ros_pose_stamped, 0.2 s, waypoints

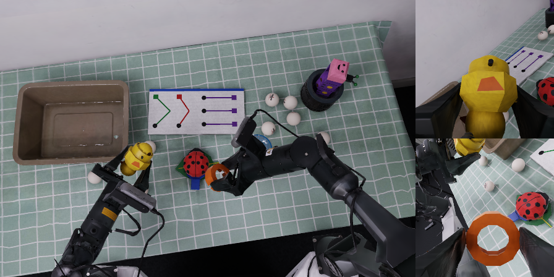R 220 -39 192, -1 74 -67, 69 -48 -54, 61. L 288 155 182, 82 -51 -27, -58 -70 -43, 58. Camera 123 6 1002, 22 -3 -97, -14 -99 0
right_pose: {position: {x: 0.2203, y: -0.0386, z: 0.1917}, orientation: {x: -0.847, y: -0.342, z: -0.148, w: 0.380}}
right_gripper: {position: 0.0608}
left_pose: {position: {x: 0.2876, y: 0.1552, z: 0.1824}, orientation: {x: 0.695, y: -0.389, z: 0.604, w: 0.031}}
left_gripper: {position: 0.0584}

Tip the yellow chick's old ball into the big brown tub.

right_pose: {position: {x: 0.2164, y: -0.0522, z: 0.1699}, orientation: {x: -0.869, y: -0.341, z: -0.141, w: 0.330}}
right_gripper: {position: 0.0500}
left_pose: {position: {x: 0.3065, y: 0.1890, z: 0.1785}, orientation: {x: 0.724, y: -0.369, z: 0.581, w: -0.037}}
left_gripper: {position: 0.0483}
